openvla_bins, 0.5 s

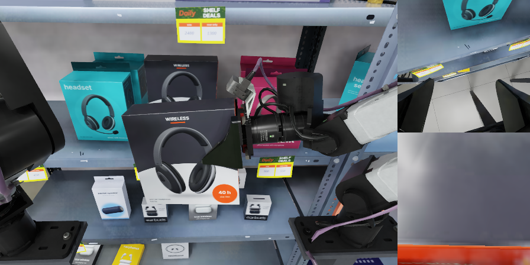R 23 36 494, -98 10 19, 13 -46 88, 62. L -375 -47 467, 21 -1 98, 97 16 -20, 86. Camera 424, 1 -84 -55

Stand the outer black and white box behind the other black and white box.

126 122 127 132 127 132 60 128 128 128 127 129 128 254
